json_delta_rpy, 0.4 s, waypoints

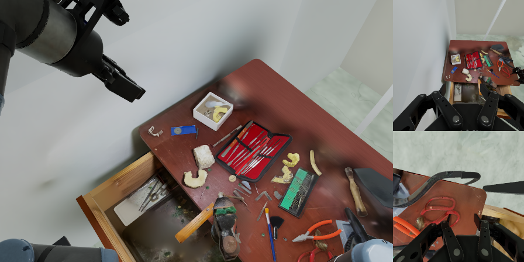R 470 -136 44, -6 -2 -100, -98 -19 6, 62. L 372 368 437, 48 2 -88, 2 -100 -1, 88. Camera 222 0 851, 35 41 -84, 76 -66 0

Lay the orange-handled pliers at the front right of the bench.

{"right": {"position": {"x": 79.7, "y": 38.8, "z": 15.0}, "rotation": {"roll": 0.3, "pitch": 8.9, "yaw": 28.8}, "grip": 0.72}}
